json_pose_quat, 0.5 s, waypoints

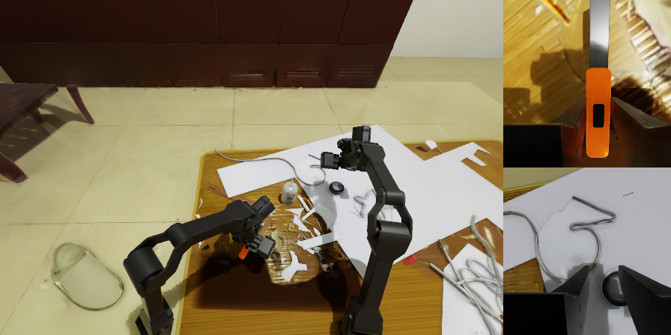R 544 -332 158, 59 4 -81, -3 -100 -7, 26. L 252 27 54, 14 -7 -99, -50 -87 -1, 18. Camera -93 16 817, 68 0 -73, 1 -100 1
{"right": {"position": [0.544, -0.332, 0.158], "rotation": [0.030, -0.950, 0.026, -0.311], "gripper": 0.026}, "left": {"position": [0.252, 0.027, 0.054], "rotation": [0.015, 0.963, -0.258, 0.075], "gripper": 0.018}}

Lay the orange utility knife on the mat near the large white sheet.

{"left": {"position": [0.271, 0.005, 0.020], "rotation": [0.016, 0.963, -0.256, 0.078], "gripper": 0.009}}
